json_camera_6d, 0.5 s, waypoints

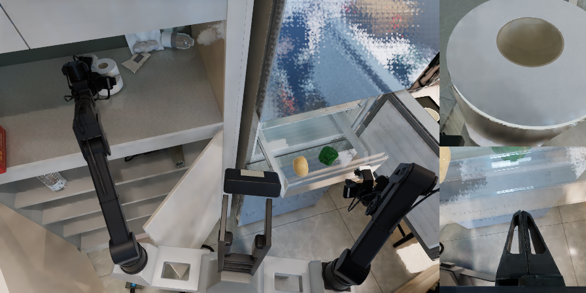R 503 137 1055, -10 -34 94, 99 -9 7, 0. L -441 -277 1050, 10 -55 83, 99 8 -7, 87. Camera 1098, 1 -56 -83
{"right": {"position": [0.503, 0.137, 1.055], "rotation": [-0.060, -0.938, -0.342, 0.993, -0.090, 0.072], "gripper": 0.000}, "left": {"position": [-0.441, -0.277, 1.050], "rotation": [0.030, -0.834, -0.552, 0.995, 0.080, -0.066], "gripper": 0.087}}

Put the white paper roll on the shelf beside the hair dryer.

{"right": {"position": [0.503, 0.137, 1.055], "rotation": [-0.060, -0.938, -0.341, 0.993, -0.090, 0.072], "gripper": 0.000}, "left": {"position": [-0.392, -0.155, 0.911], "rotation": [-0.110, -0.881, -0.461, 0.977, -0.181, 0.113], "gripper": 0.047}}
